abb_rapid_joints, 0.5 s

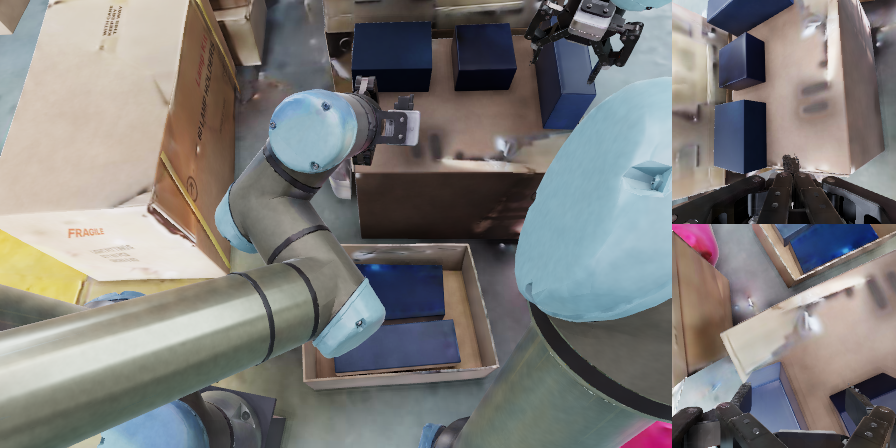R joints 80 -67 83 -107 -90 9, 655 -222 486, 0 1 -100, 31 95 1, 87. L joints 43 -95 135 -165 -66 -129, 508 68 500, 65 -10 -76, -76 -5 -64, 0. Camera 81 -4 1058, 39 16 -91, 18 -98 -9
T_ROB_R: MoveAbsJ [80.2,-67.0,83.3,-106.7,-89.8,9.2], vmax, fine, tool0;
T_ROB_R: g_MoveTo 87.1;
T_ROB_L: MoveAbsJ [43.4,-95.0,135.0,-164.8,-66.0,-129.3], vmax, fine, tool0;
T_ROB_L: g_MoveTo 0.0;

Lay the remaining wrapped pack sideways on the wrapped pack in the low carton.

T_ROB_R: MoveAbsJ [79.1,-52.9,62.4,-99.9,-90.4,-14.2], vmax, fine, tool0;
T_ROB_R: g_MoveTo 87.5;
T_ROB_L: MoveAbsJ [43.9,-78.4,133.5,-195.5,-61.6,-120.3], vmax, fine, tool0;
